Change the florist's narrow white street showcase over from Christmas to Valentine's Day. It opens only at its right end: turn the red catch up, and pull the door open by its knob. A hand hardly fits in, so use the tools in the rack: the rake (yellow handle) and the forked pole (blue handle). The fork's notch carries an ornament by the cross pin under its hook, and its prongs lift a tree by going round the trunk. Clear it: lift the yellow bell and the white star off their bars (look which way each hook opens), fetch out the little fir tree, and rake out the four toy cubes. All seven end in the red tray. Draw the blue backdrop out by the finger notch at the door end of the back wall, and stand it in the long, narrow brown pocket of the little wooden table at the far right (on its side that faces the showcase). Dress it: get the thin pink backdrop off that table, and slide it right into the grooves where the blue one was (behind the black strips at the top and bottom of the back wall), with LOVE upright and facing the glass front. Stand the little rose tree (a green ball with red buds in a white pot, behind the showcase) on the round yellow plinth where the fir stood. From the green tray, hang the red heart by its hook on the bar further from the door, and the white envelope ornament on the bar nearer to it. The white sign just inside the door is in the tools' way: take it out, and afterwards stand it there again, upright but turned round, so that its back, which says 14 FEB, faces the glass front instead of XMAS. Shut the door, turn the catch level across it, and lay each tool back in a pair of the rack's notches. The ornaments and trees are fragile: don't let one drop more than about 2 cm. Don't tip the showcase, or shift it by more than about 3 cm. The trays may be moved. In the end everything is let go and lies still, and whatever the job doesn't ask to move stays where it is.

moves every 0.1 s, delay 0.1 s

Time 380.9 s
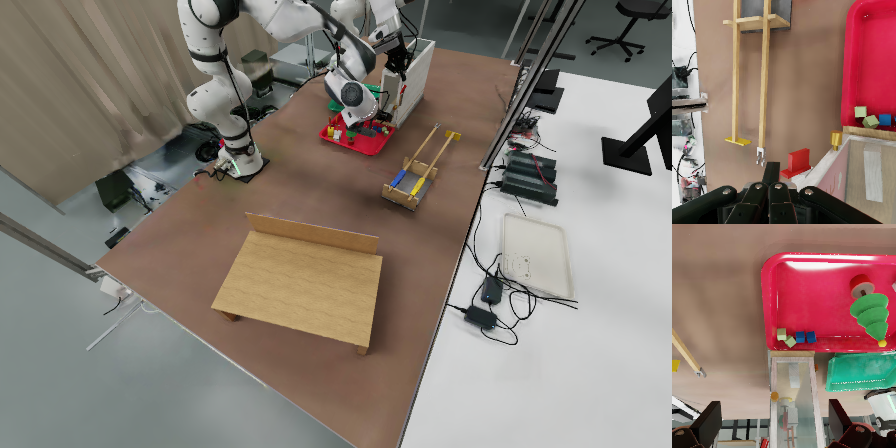C554 R540663508534564569410500544088e421553479 L573647549541588477423547542000e536559681

L503524489
L498520491499503499500
L495514491498503499500
L495510492498502499500
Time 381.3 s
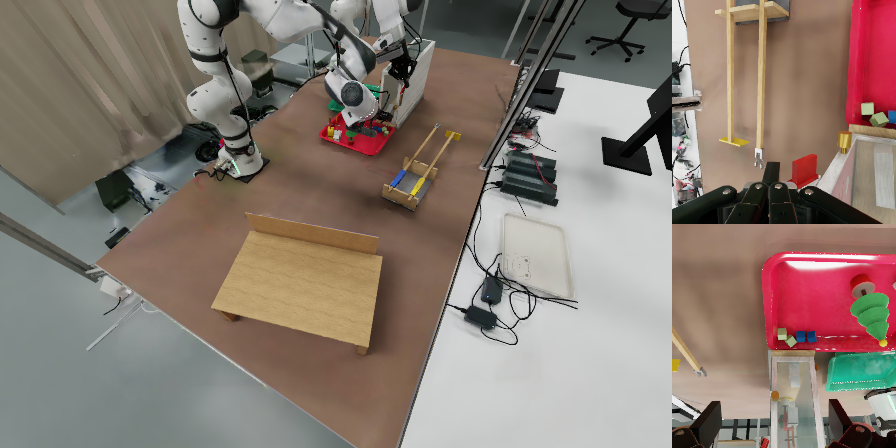C554 R541663508534564569410500544088e421553479 L577653548541589479423546544000e538561677

L493509493
L493508494
L493507494
L494506494
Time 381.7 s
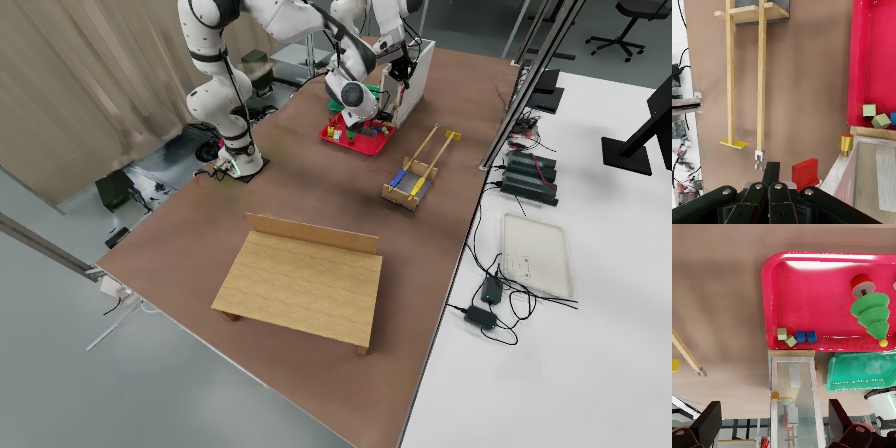C554 R541663508534564569410500544088e421553479 L576654548541589478423546544000e539562677

L495505495
L495504495
L495503495
L496501496
